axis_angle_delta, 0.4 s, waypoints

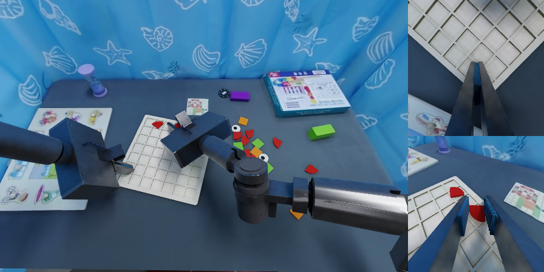R 490 125 23, 65 51 -57, 61 -79 -1, 22. L 355 236 19, 18 -29 -94, -87 -50 -1, 0. Camera 199 48 468, 50 -1 -87, 1 -100 1

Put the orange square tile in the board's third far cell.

right position: -0.1 0.0 -0.1; rotation: -0.90 0.44 -0.07 0.2; gripper: 4.0
left position: -0.1 0.0 0.0
